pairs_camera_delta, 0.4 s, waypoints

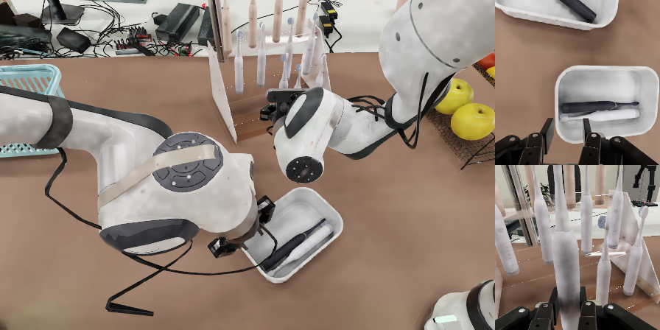R 97 -171 898, -3 -51 86, 100 -1 2, 24. L 6 143 630, 19 42 89, 76 -64 14, 39. Camera 769, 0 -59 -80

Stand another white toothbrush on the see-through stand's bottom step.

R: position x=-21 y=-15 z=+67 rotation rx=+2.1 ry=-0.3 rz=+0.1 grip=-24 | L: position x=-17 y=+7 z=-5 rotation rx=-13.6 ry=+11.3 rz=-1.5 grip=-1
